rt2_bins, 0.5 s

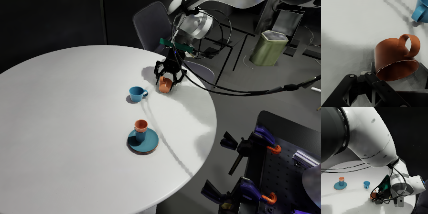R 598 -205 12, -2 68 -73, 100 5 2, 64. Camera 338 429 519, 28 -68 -68, -88 -46 10

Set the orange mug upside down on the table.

0 127 132 128 55 125 129 69
